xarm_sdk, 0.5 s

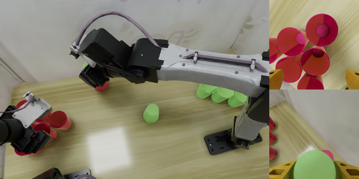R 301 117 209, 51 50 -70, 70 -72 -1, 44. L 180 319 153, 25 -15 -96, -79 -61 -11, 77. Camera -5 61 713, 37 -10 -92, -25 -97 0
right.set_servo_cartesian([300.5, 116.9, 209.4, -179.2, -45.4, 43.7])
right.set_gripper_position(401)
left.set_servo_cartesian([180.0, 319.1, 152.5, -173.3, -15.4, -54.0])
left.set_gripper_position(697)

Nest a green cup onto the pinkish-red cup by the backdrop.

right.set_servo_cartesian([334.4, 113.8, 181.2, -179.7, -45.2, 35.1])
right.set_gripper_position(310)
left.set_servo_cartesian([193.6, 356.4, 182.7, -180.2, -25.6, -23.0])
left.set_gripper_position(707)
